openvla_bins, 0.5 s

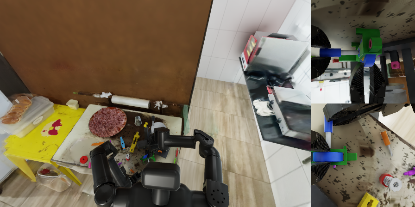R -62 410 1175, -28 74 61, -40 -67 63, 18. L -44 494 1138, 70 -32 64, 25 -73 -64, 16. Camera 1207, 2 -68 -73

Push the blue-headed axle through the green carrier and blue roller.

128 128 128 128 128 128 0 126 125 131 128 128 128 0
